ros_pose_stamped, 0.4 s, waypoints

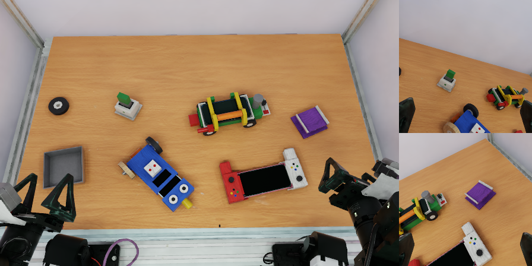R 171 -331 263, 88 -11 -47, -27 -91 -30, 92. L 140 283 316, 97 -18 -15, -11 -93 36, 92. Camera 0 -3 863, 40 -1 -92, -1 -100 1
right_pose: {position: {x: 0.1711, y: -0.3305, z: 0.2631}, orientation: {x: -0.834, y: 0.200, z: -0.511, w: 0.059}}
right_gripper: {position: 0.0924}
left_pose: {position: {x: 0.1403, y: 0.2834, z: 0.3156}, orientation: {x: 0.755, y: 0.072, z: 0.627, w: 0.178}}
left_gripper: {position: 0.0924}

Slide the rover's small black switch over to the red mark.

right_pose: {position: {x: 0.2454, y: -0.2951, z: 0.2232}, orientation: {x: -0.845, y: -0.130, z: -0.512, w: 0.087}}
right_gripper: {position: 0.0846}
left_pose: {position: {x: 0.1746, y: 0.2754, z: 0.3200}, orientation: {x: 0.762, y: 0.050, z: 0.624, w: 0.166}}
